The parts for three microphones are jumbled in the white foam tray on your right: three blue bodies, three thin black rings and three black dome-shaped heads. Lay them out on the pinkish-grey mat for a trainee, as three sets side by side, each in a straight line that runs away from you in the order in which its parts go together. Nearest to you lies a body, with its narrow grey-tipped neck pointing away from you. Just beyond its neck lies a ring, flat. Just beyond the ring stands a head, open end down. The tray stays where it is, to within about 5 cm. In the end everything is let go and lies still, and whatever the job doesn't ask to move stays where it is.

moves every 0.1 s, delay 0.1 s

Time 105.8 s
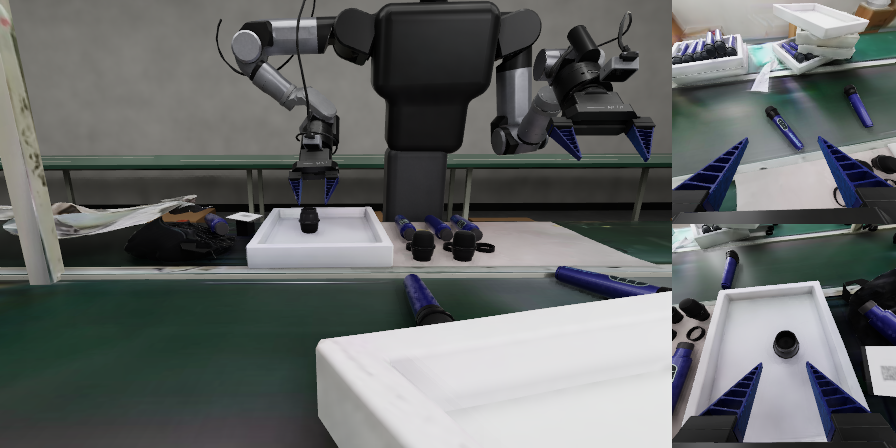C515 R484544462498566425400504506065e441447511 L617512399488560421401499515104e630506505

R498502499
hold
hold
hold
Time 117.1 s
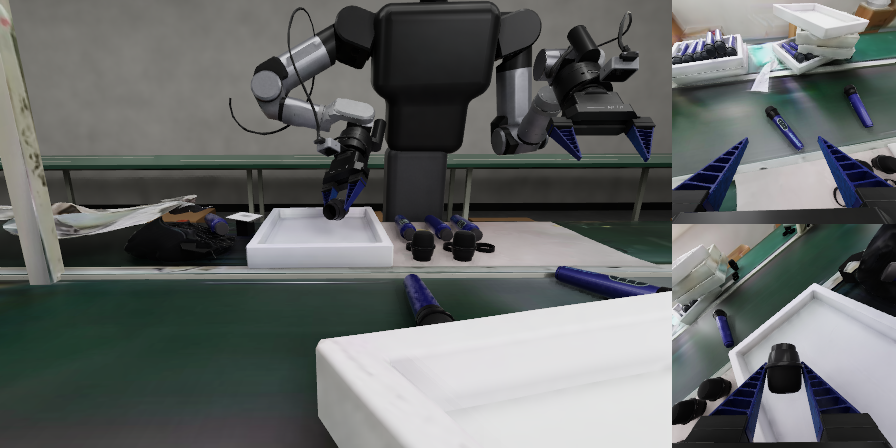C515 R500544438477560424422536552050e455476499 L617512399488560421401499515104e630506505

R532491484503503481490
R532490483503503481490
R535491484503504481490
R534491484504505482490
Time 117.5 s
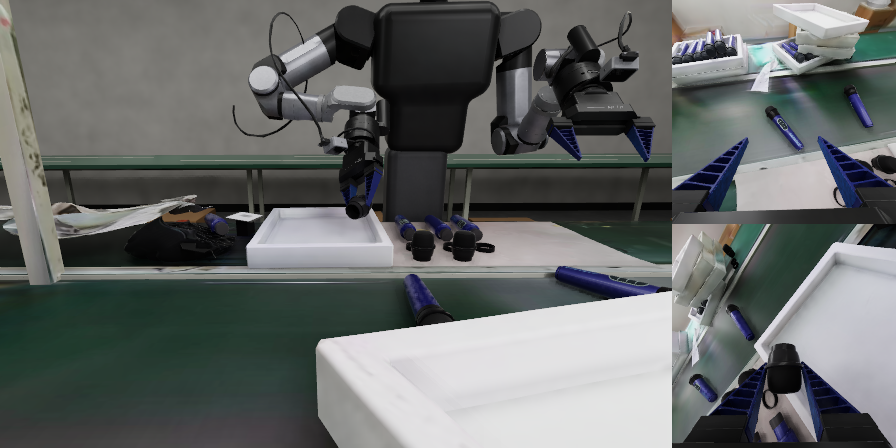C515 R513542433491569428437552558050e455476496 L617512399488560421401499515104e630506505

R536492485505505482490
R534492484504506482490e511511495
R534493486505507482490e514515496
R533495488506508483490
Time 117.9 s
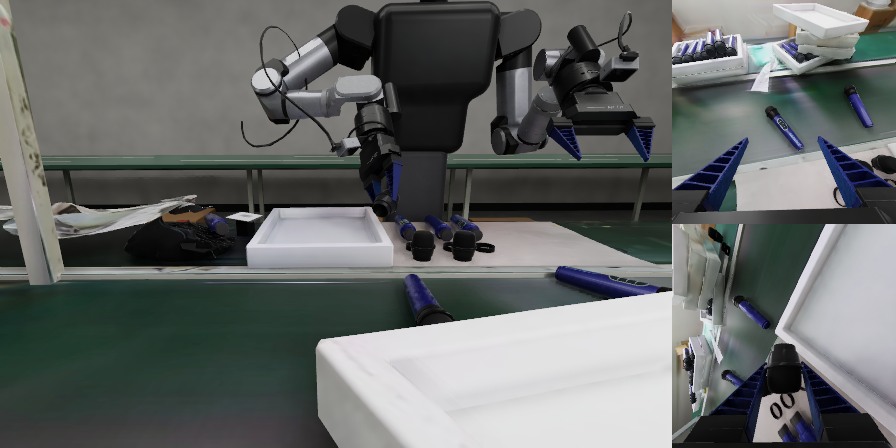C515 R528539428504575434457561567050e459479492 L617512399488560421401499515104e630506505

R534495487506508484490
R535495487507508484490
R535495487508509484490
R535495487507510485490
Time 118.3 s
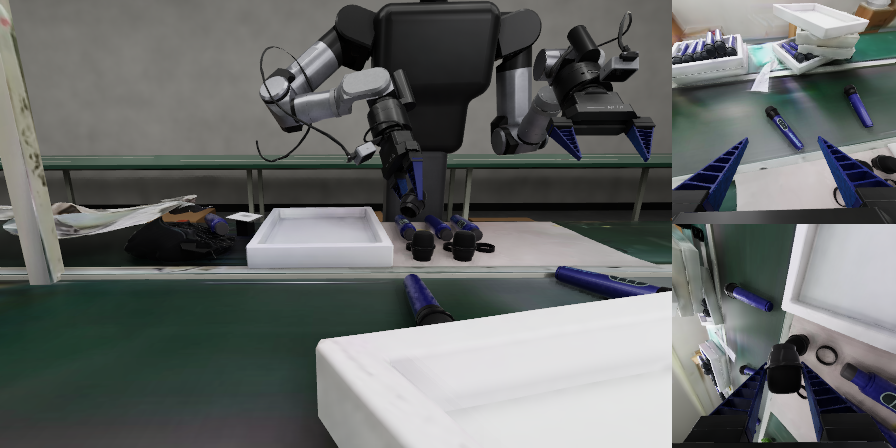C515 R542538424515580442480560577050e467485488 L617512399488560421401499515104e630506505

R534496488508510485490e529519495
R534498490509510486490e530519496
R533500490509511487490
R535501491509511487490
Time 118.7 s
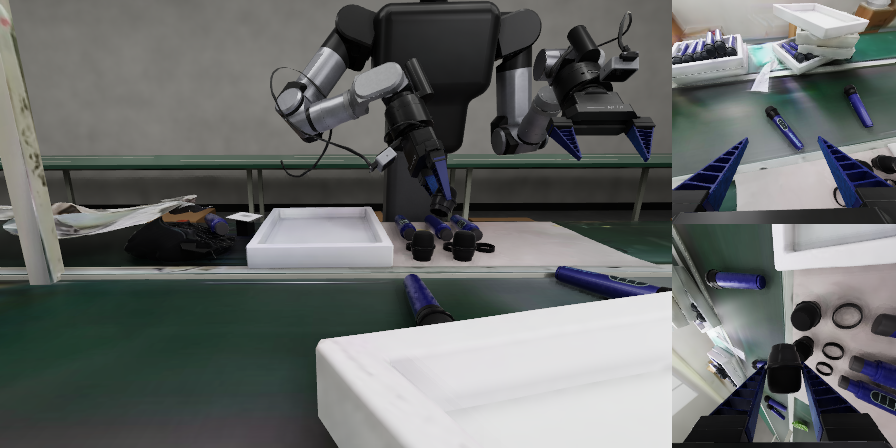C515 R556537419524582449504552585050e478491485 L617512399488560421401499515104e630506505

R535502492510511487490
R535503493510511487490
R534506494510511488490
R534510496510511488490e532509500
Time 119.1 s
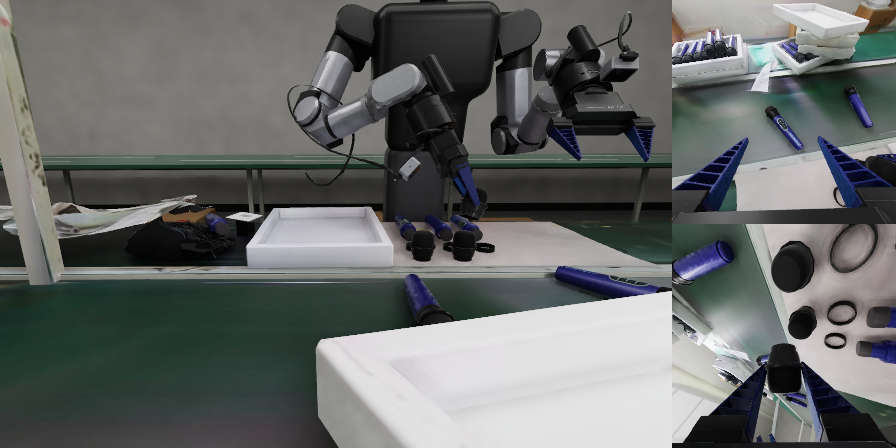C515 R570538417531584456527536589050e491496483 L617512399488560421401499515104e630506505

R531517499511511488490e526508503
R525523502511511489490
R513516502507507494490
R506516502506506495490
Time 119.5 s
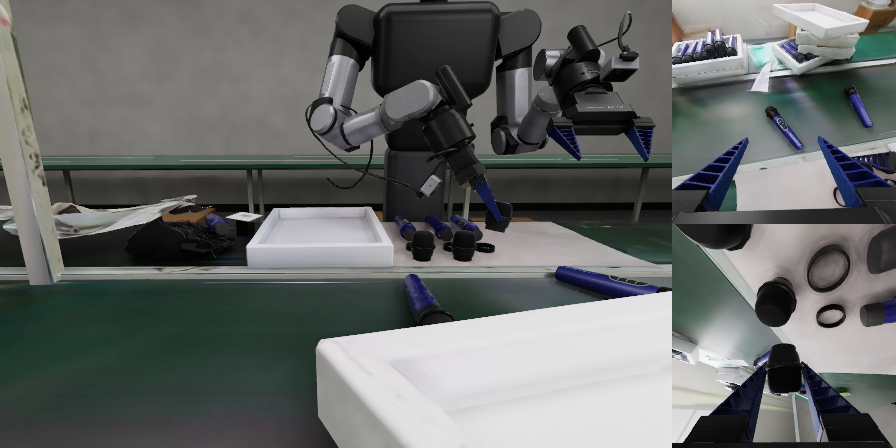C515 R582545417538585463544518588050e500498484 L617512399488560421401499515104e630506505

R504518501507507494490e496499499
R503521503508506494490e494498498
R500514501504503497490
R500511501503503497490
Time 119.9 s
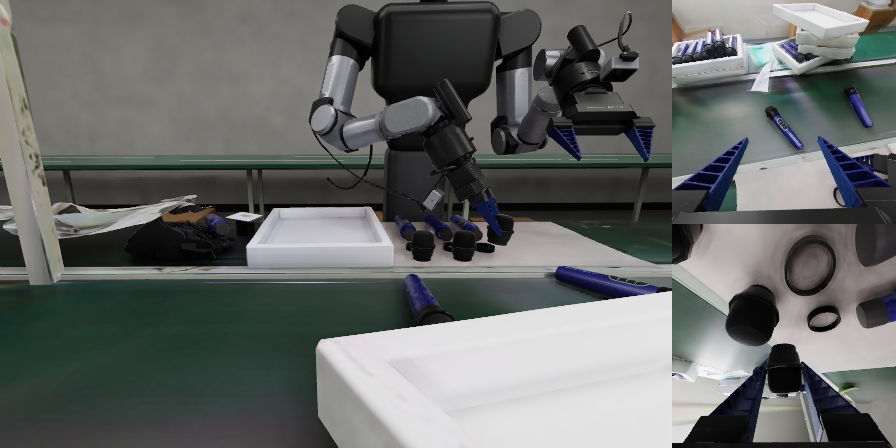C515 R583552417542585467552507585050e500499484 L617512399488560421401499515104e630506505

R501510501502502498490
R501509500502502498490e494496495
R502507500e492495492
R499507499501501500490
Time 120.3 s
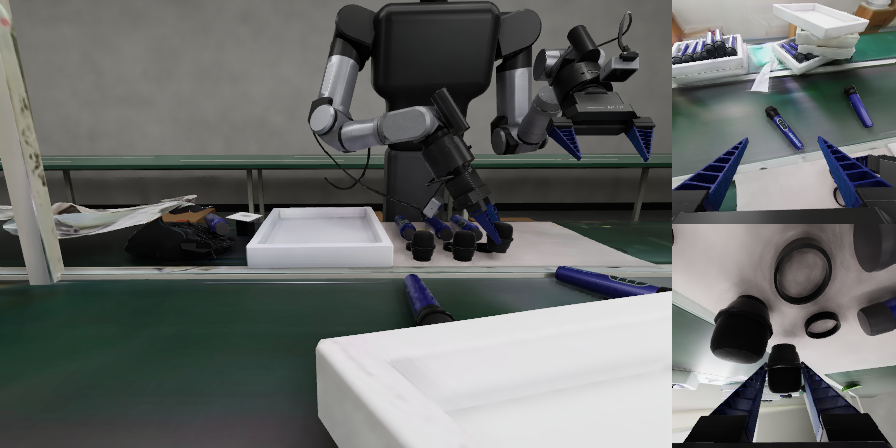C515 R584555417544584469555502583050e499498485 L617512399488560421401499515104e630506505

R500506501
R501505500501501498490
R502505501
R501504501e495496494
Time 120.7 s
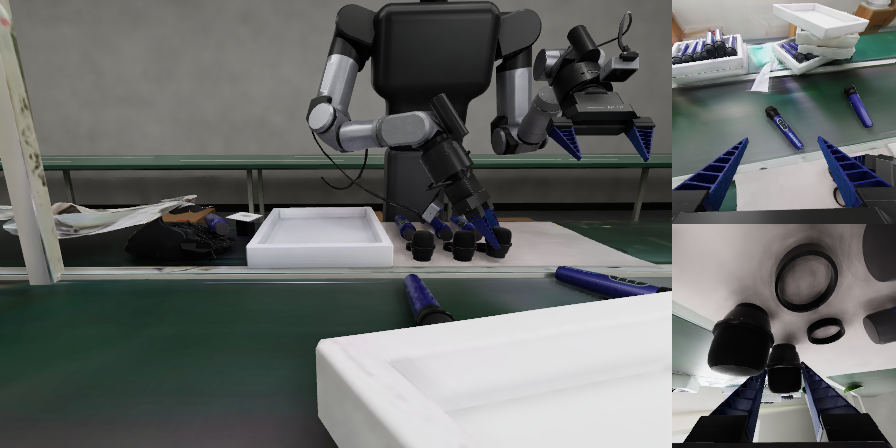C515 R583558417544584469556501583050e498498484 L617512399488560421401499515104e630506505

Re495496493
hold
hold
hold
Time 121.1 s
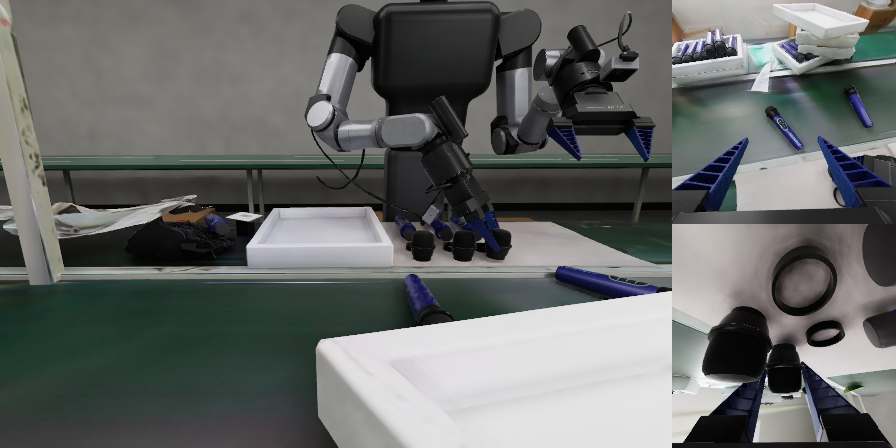C515 R583559417544584469557501582050e497497482 L617512399488560421401499515104e630506505

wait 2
R500500500501500500521
R500499500501500500521
R498494500500500500517
R497489501
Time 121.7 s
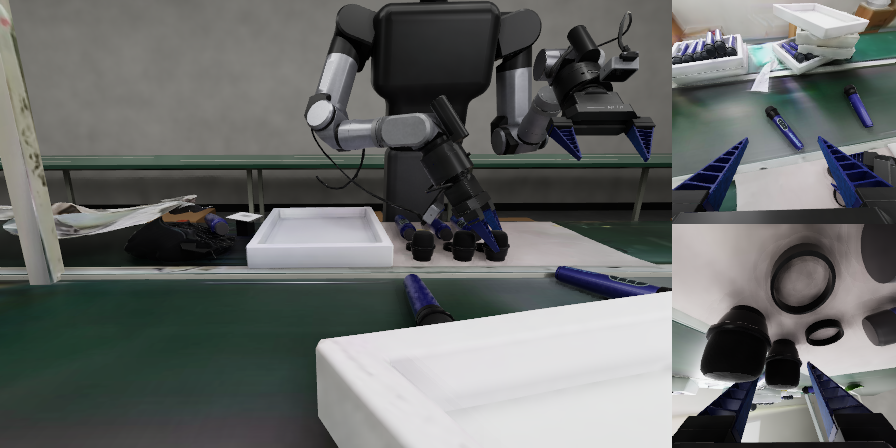C515 R584558417544584470556500583068e497497482 L617512399488560421401499515104e630506505

R496487502497494504500
R496487504495488508500
R496486504494484509500e491486480
R496487505494483510500e492486481
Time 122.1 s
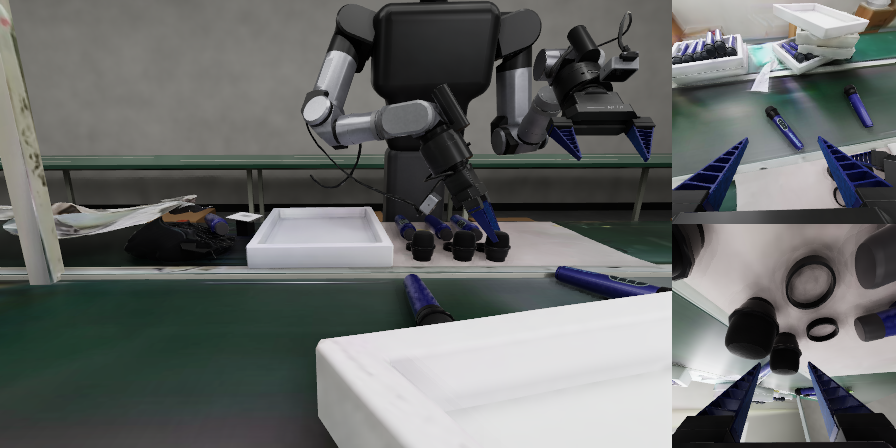C515 R582553419542586471546507588070e495494479 L617512399488560421401499515104e630506505

R494488504494484510500
R495488506494484509500
R493489506494483510500
R494489507495483510500
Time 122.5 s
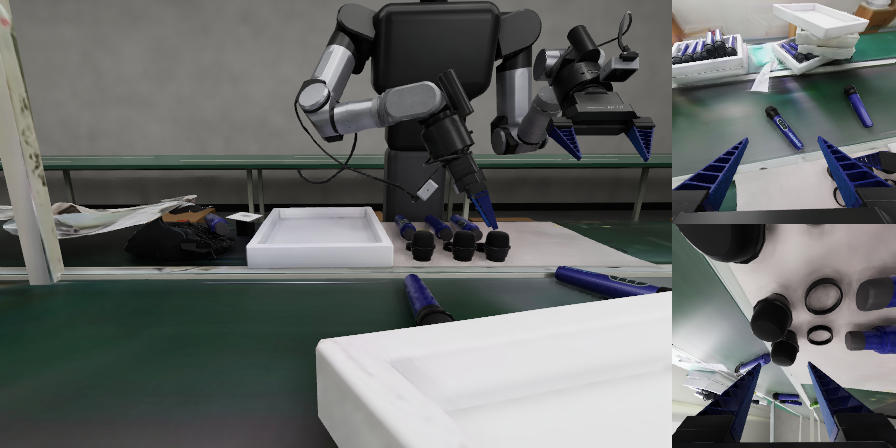C515 R579549421536589473522520595070e492489472 L617512399488560421401499515104e630506505

R494489506495483509500
R493490506495483509500
R492490507496483510500
R493489507496482509500
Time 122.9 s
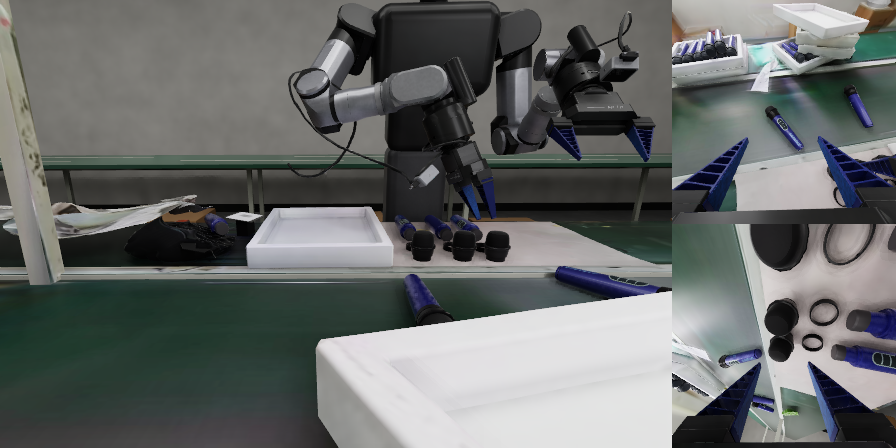C515 R576545424530592475495528596070e491483466 L617512399488560421401499515104e630506505

R493489506496482509500e501491492
R492491507496483509500e502493493
R495489507497483508500
R493490507497482509500
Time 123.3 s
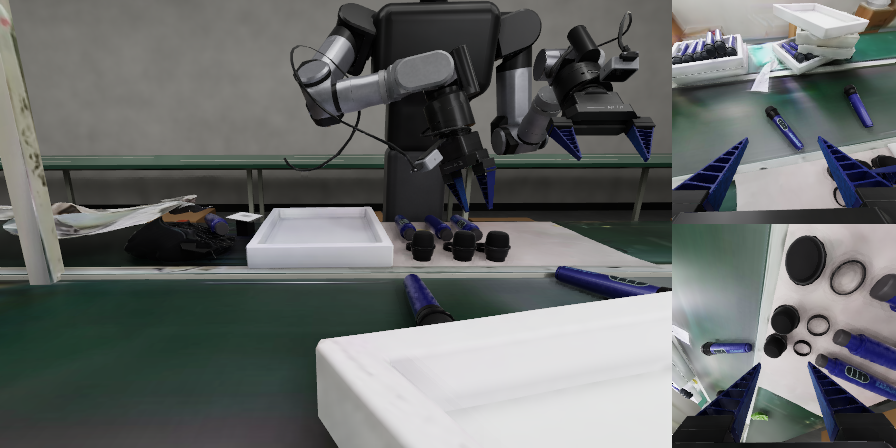C515 R573541427524594477467530589070e491479462 L617512399488560421401499515104e630506505

R492490506497482509500
R492491508498482508500
R491491507498482508500
R491491507498482509500
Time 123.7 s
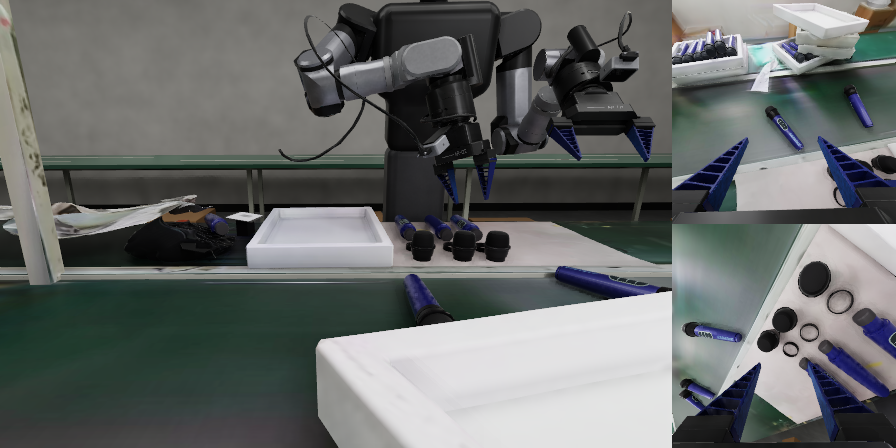C515 R570537430518596479441527576070e492473458 L617512399488560421401499515104e630506505

R492490507499482508500
R492491507499482508500
R491491507499482508500
R492491508499482508500
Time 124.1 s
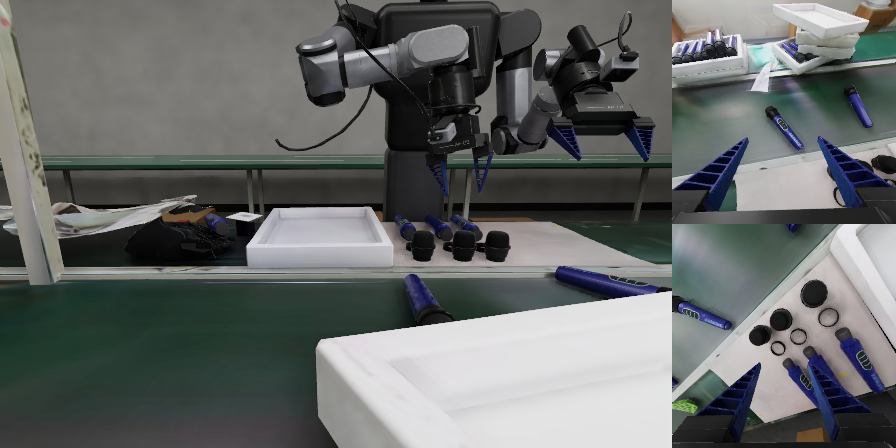C515 R567533433512598482420520557070e493468454 L617512399488560421401499515104e630506505

R492491507499482508500
R492491508500482508500
R492491507501482507500
R493491507501481507500e505479491
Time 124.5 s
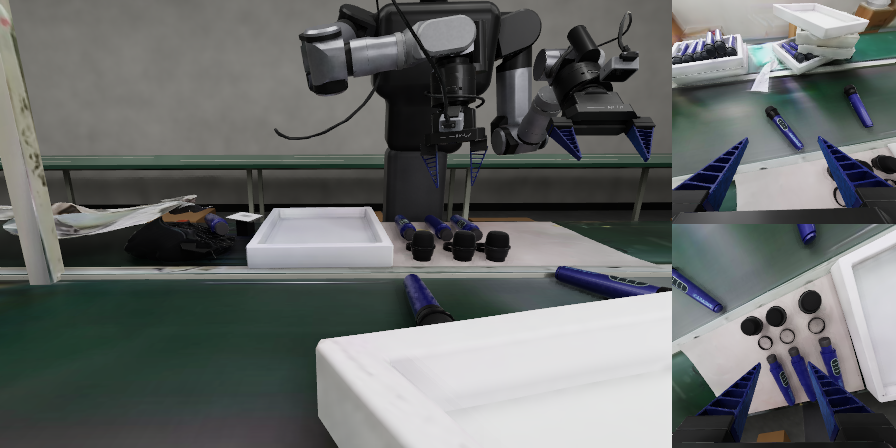C515 R563530436505599484406510534070e495462451 L617512399488560421401499515104e630506505

R494489506501482507500e507475490
R494487503500482508500
R497493501500489505500
R500498501500497501500
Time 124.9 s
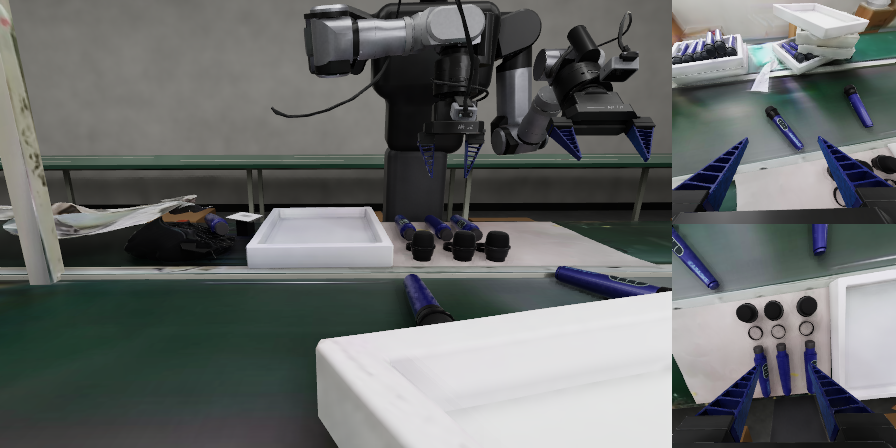C515 R561525438499599486400501510070e497455448 L617512399488560421401499515104e630506505

hold
hold
hold
hold
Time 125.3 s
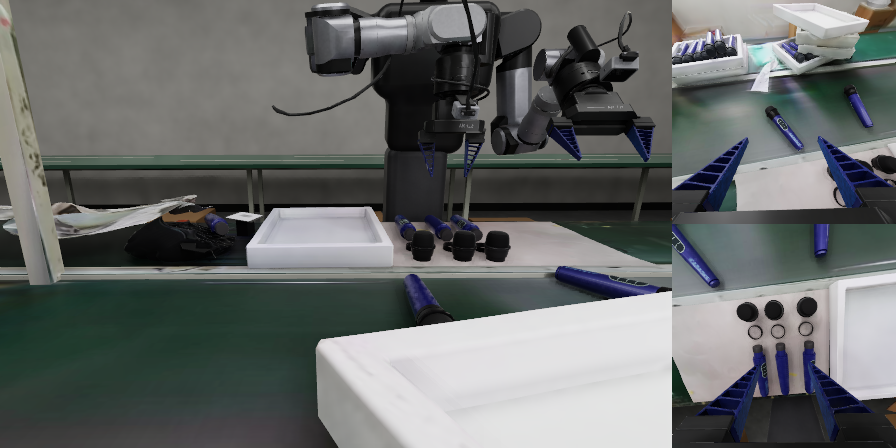C515 R561525438499599486400500508070e498454447 L617512399488560421401499515104e630506505

hold
hold
hold
hold
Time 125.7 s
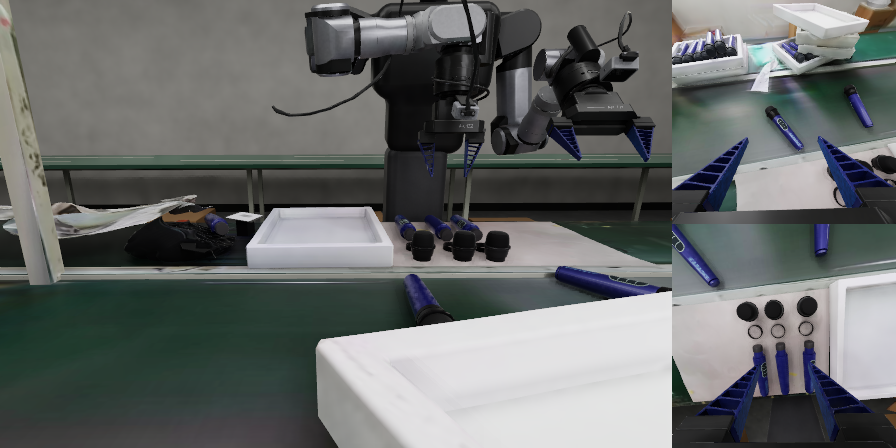C515 R561525438499599486400500508070e498454448 L617512399488560421401499515104e630506505

hold
hold
hold
hold
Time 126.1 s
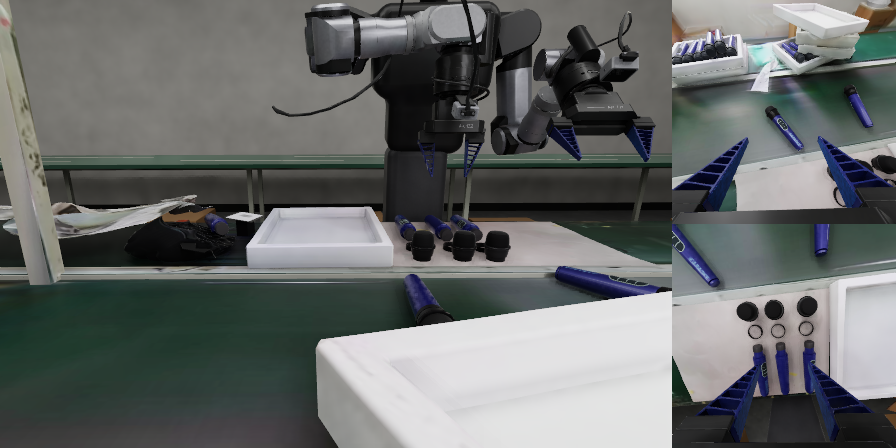C515 R561525438499599486400500508070e498454448 L617512399488560421401499515104e630506505

done
